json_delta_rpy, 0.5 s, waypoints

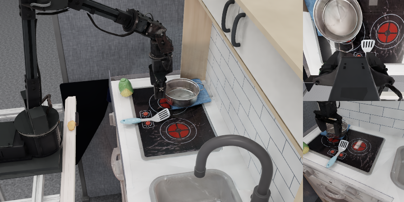R 288 99 79, 3 1 -100, 2 -100 -1, 56. Camera 163 -656 645, 11 77 -63, 99 -14 0

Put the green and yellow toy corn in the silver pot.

{"arm": {"position": {"x": -78.8, "y": 82.9, "z": -7.9}, "rotation": {"roll": -0.6, "pitch": 1.1, "yaw": 13.2}}}
